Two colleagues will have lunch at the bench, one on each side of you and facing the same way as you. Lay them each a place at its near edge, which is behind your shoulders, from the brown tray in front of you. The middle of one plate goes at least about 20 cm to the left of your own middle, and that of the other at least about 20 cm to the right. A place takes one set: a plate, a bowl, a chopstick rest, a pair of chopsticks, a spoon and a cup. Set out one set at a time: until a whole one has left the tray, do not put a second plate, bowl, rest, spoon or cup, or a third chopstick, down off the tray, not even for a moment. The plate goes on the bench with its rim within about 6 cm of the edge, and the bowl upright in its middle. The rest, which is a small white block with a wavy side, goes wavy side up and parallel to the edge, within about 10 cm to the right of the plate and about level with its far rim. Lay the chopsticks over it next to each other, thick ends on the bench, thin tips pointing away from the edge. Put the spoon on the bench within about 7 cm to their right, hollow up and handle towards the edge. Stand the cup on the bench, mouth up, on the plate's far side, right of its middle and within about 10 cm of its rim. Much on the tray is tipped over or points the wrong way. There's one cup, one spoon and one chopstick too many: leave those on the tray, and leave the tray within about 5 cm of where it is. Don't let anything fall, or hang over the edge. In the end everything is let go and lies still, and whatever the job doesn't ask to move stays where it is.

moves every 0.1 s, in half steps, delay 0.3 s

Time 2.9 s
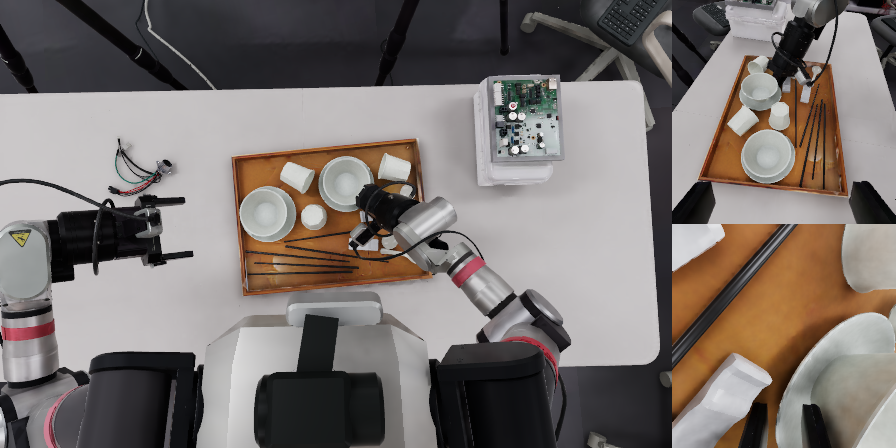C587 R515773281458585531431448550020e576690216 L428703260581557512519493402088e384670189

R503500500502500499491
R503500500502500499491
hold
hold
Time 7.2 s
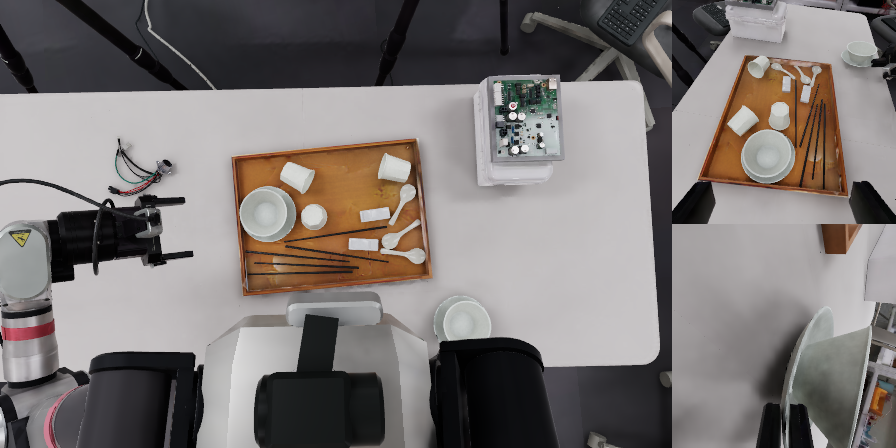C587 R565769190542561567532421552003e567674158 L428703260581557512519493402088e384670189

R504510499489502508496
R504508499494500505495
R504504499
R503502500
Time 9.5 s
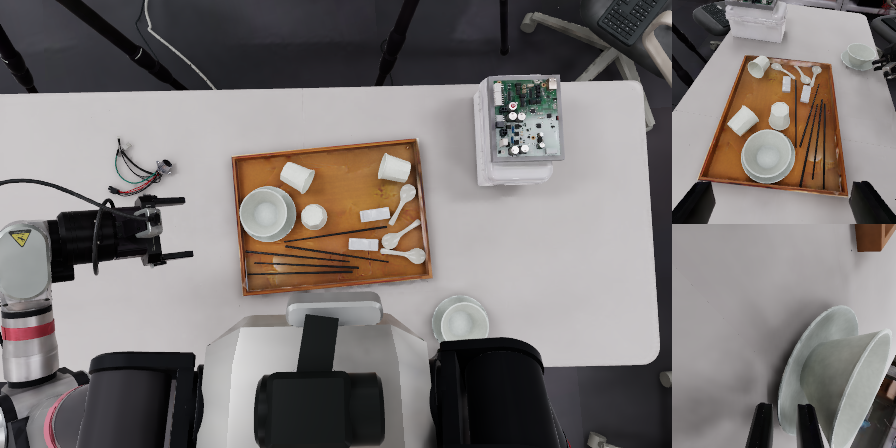C587 R563769187537573558539432562014e574668157 L428703260581557512519493402088e384670189

R483462534502522523500
R471470573505544538500
R459478596505562551500
R448480619507574557511
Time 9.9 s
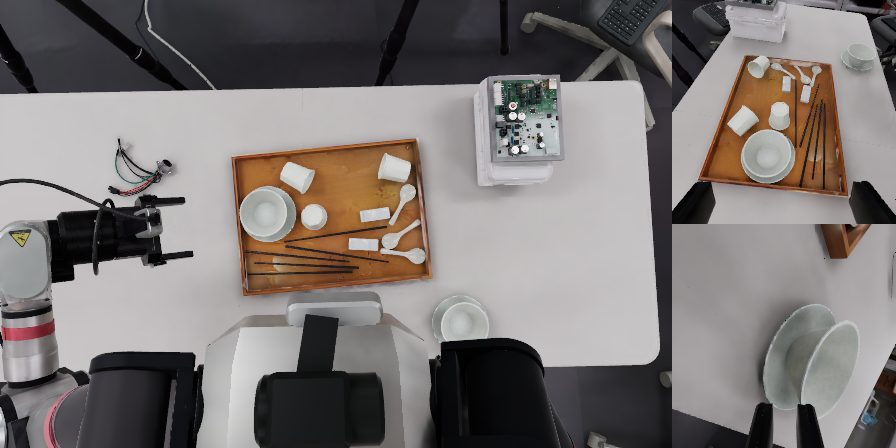C587 R560759188535575556547434559014e577662154 L428703260581557512519493402088e384670189

R445484626505580558511e458536500
R440490632504586556521e431564510
R445494629500590552515
R443500630497592547508
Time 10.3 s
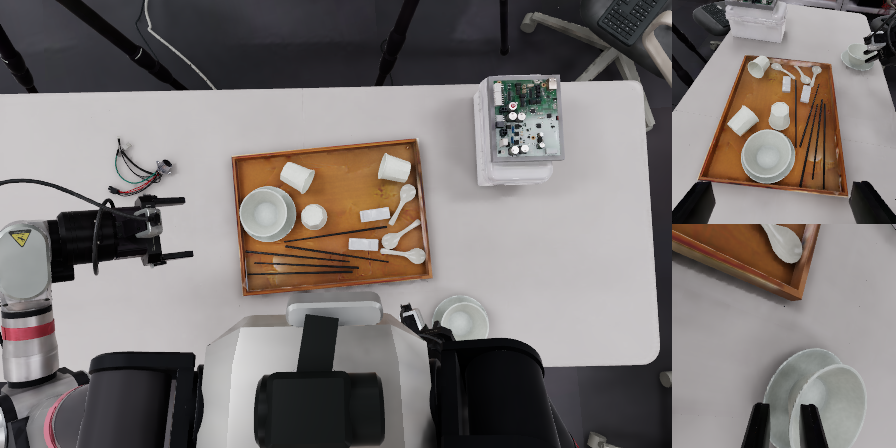C587 R551756208528586542588459524020e576664155 L428703260581557512519493402088e384670189

R442504631494594544500
R439512630491596539500e400596624
R441518627487596534500e433580654
R444520624485588528500
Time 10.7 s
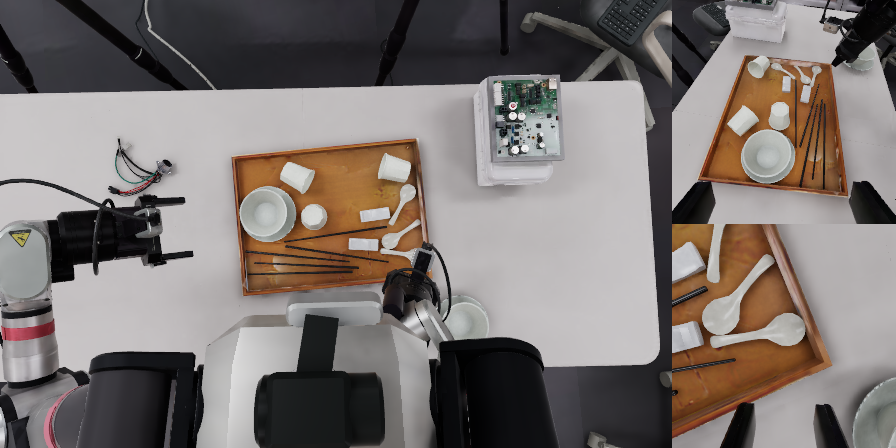C587 R539755234517595525591494459038e559681165 L428703260581557512519493402088e384670189

R447522617485586523500
R458518589486564515500e495512627
R471514563489542508500e499502592
R489510530494522505500
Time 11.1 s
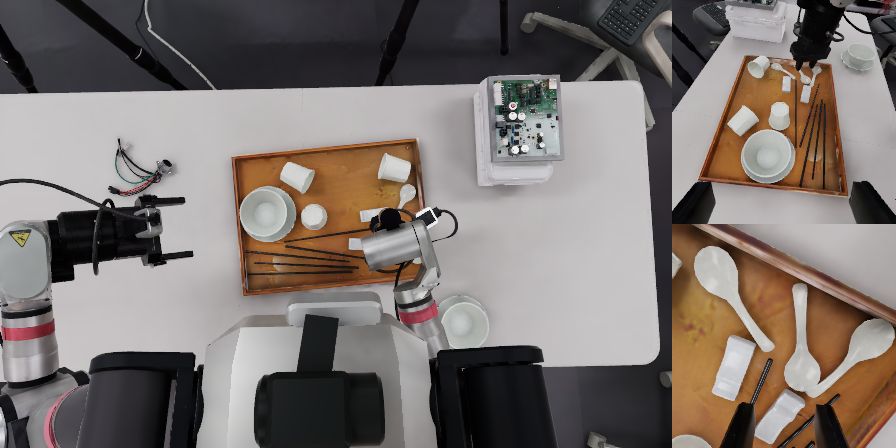C587 R527760260505600507541504409038e545696193 L428703260581557512519493402088e384670189

R497502510498506501500
hold
Re516500508
Re517500507
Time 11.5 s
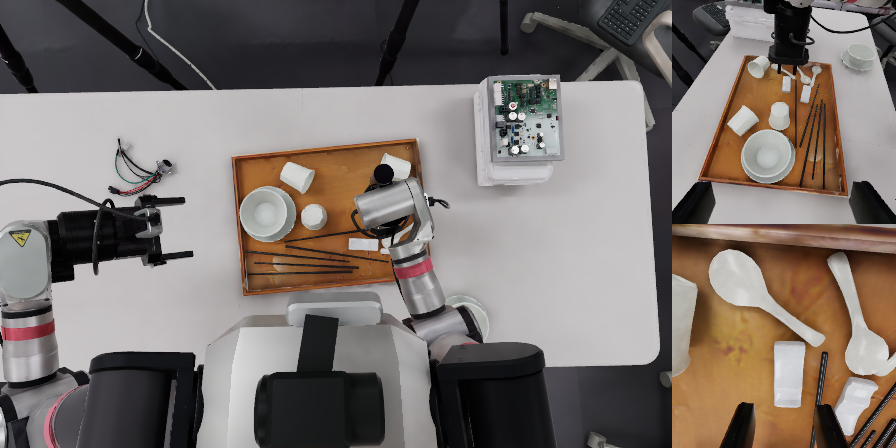C587 R522762271500600500514500401038e544697211 L428703260581557512519493402088e384670189

hold
hold
hold
hold
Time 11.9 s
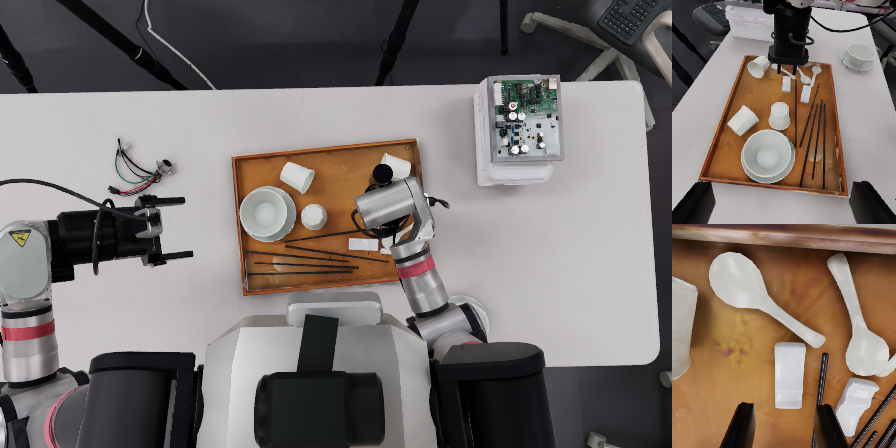C587 R522762272500600501514500401038e545697212 L428703260581557512519493402088e384670189

hold
hold
hold
hold
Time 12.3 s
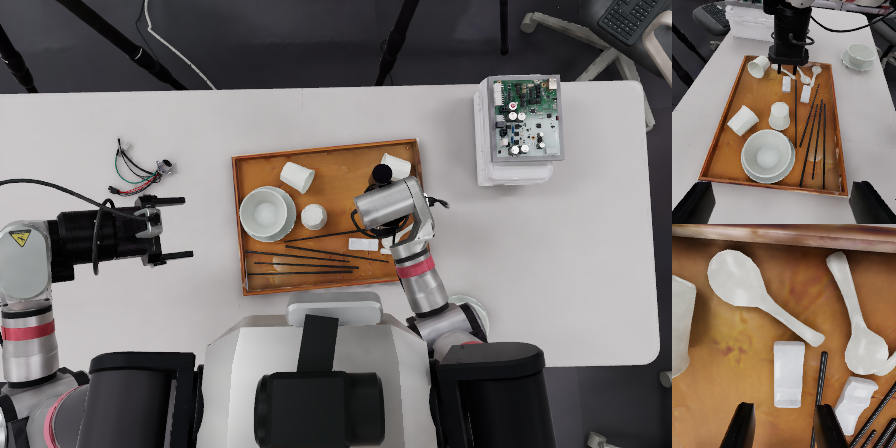C587 R522762271500600500514500401038e545697212 L428703260581557512519493402088e384670189

hold
R499516498
R499532498
R499542498e522498514
R496546498e528498519
R502540499
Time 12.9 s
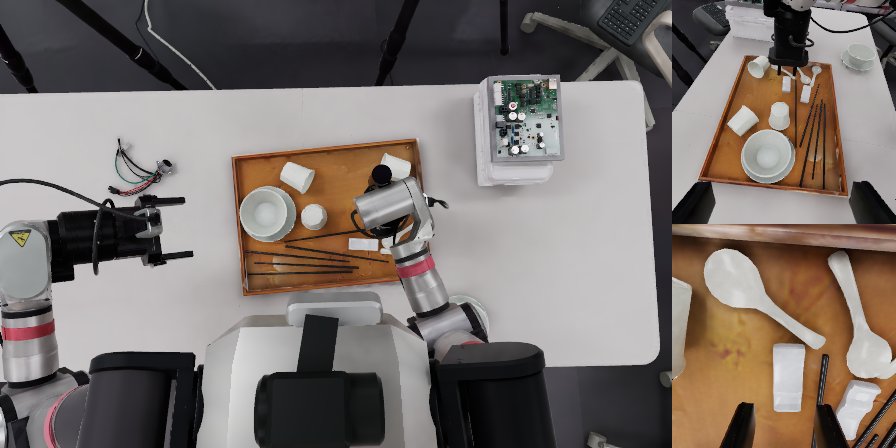C587 R522765271500600500514500401038e546697212 L428703260581557512519493402088e384670189

R499530498
R498518501
R497510500e527496517
R496502501e529496516
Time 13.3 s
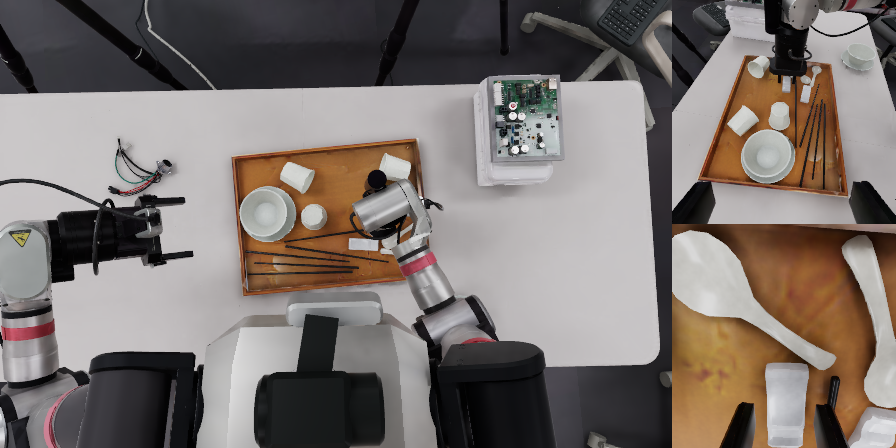C587 R521773271500600500514500401038e549697215 L428703260581557512519493402088e384670189

R504500502
R498500501501500502478
R498500501500500500478
R500500500500500500488
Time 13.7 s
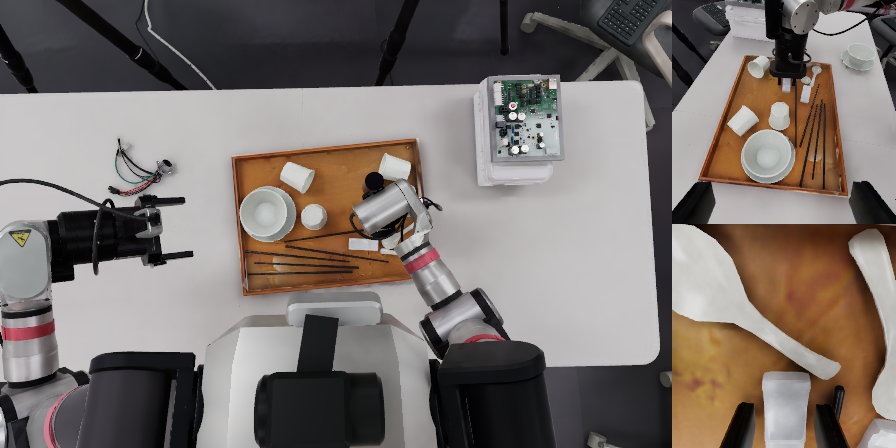C587 R521775271500600500514500401038e552696217 L428703260581557512519493402088e384670189

R498500501502500499490
R498500501500500500490
R500500500500500500490
hold
